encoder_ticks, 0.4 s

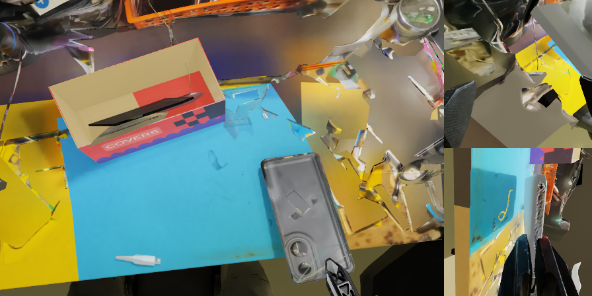R joints 55 -69 25 -29 -53 13 -42, 120 -201 74, 88 34 -34, 32 13 94, 3. L joints 57 70 89 -3 -47 42 -82, 160 354 254, 70 -40 -59, -46 -88 4, 82. Camera 134 6 846, 17 -9 -98, 0 -100 9
2677,1257,2327,1717,1441,2201,1566,3,2692,2839,3062,2018,1515,2526,1114,82

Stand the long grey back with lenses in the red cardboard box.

2643,1274,2286,1652,1449,2251,1599,0,2692,2839,3062,2018,1515,2526,1114,82
